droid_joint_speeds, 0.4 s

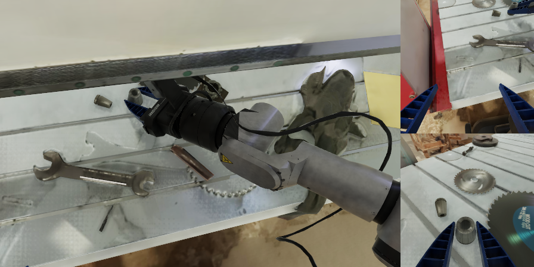R joints -23 -33 49 -82 140 -8 82, 440 -19 18, 62 62 -47, 71 -71 0, 34. L joints 72 28 -15 -135 -29 -1 58, 133 226 87, 79 -15 -60, -19 -98 -1, 102. Camera 120 -1 603, 34 -23 -91, -19 -97 17

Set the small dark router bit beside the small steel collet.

[0.04, -0.01, -0.05, -0.09, 0.03, -0.07, 0.00, 0.51, 0.00, 0.00, 0.00, 0.00, 0.00, 0.00, 0.00, 0.00]
